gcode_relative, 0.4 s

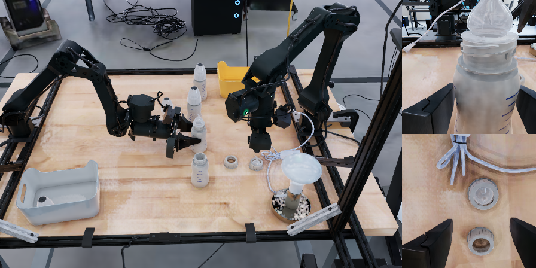R -126 -260 88, 1 -2 -100, -99 10 -1, 48. L -57 -96 59, -11 -99 -10, -99 11 1, 46. Camera -873 -73 813, 74 -3 -68, -3 -100 1

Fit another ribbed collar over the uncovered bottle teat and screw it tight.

T1 G91 G1 X-2.1 Y-5.8 Z-11.6 A-0.2 B0.4 C10.5 S48.8
T2 G91 G1 X0.0 Y0.0 Z0.0 A0.0 B0.0 C0.0 S0.3
